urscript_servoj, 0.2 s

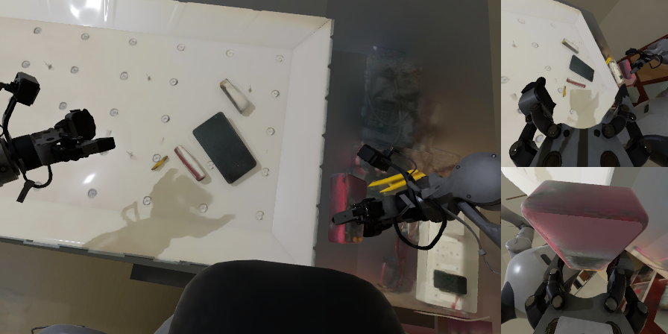R joints -114 32 119 -112 72 9 68, 292 -156 226, -25 66 -71, 10 -71 -70, 84. L joints 105 -30 -138 -115 -29 -5 -68, 378 323 318, 58 -72 -38, -44 -67 59, 114. Camera 191 23 879, 27 4 -96, 15 -99 0
servoj([-1.9828, 0.5643, 2.0776, -1.9633, 1.2539, 0.1625, 1.1790]) # right
rq_move(78) # right
servoj([1.8284, -0.5152, -2.4038, -2.0150, -0.5145, -0.0838, -1.1849]) # left
rq_move(14) # left

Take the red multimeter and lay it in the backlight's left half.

servoj([-2.0705, 0.5948, 2.1378, -1.9350, 1.3492, 0.0944, 1.1248]) # right
rq_move(100) # right
servoj([1.7999, -0.4447, -2.3023, -1.9838, -0.6086, -0.0591, -1.1455]) # left
rq_move(15) # left
